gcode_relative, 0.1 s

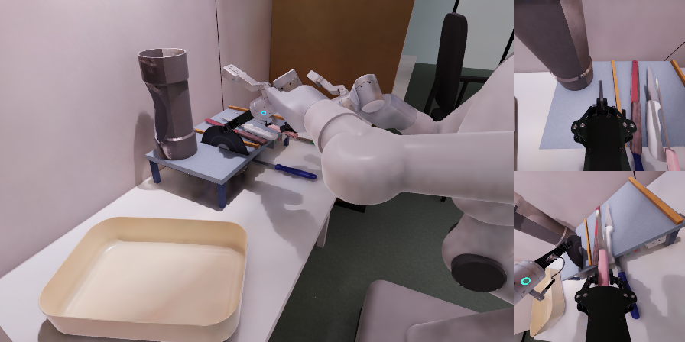R 555 -102 151, 84 15 -52, -21 -79 -57, 24. L 711 11 167, 82 -4 -58, -5 -100 0, 6. Camera 257 703 541, 38 -76 -54, -89 -45 0

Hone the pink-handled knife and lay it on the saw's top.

T1 G91 G1 X11.3 Y-7.7 Z-0.1 A-3.9 B0.9 C-0.2 S0.0
T2 G91 G1 X0.0 Y0.0 Z0.0 A0.0 B0.0 C0.0 S0.0
